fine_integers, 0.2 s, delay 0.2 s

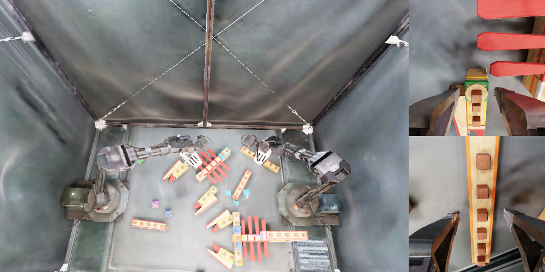R 237 -301 24, 0 0 -100, 84 -54 0, 55. L 192 87 49, -2 3 -100, -72 -70 0, 46. Camera -220 17 1235, 43 -1 -90, 2 -100 2
23655,-30070,2355,27580,15010,56,5492,19189,8664,4949,-28780,12157,512,4618

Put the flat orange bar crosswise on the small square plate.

23481,-30033,1197,27536,14997,-115,1235,19180,8679,4936,-28771,12151,527,4706
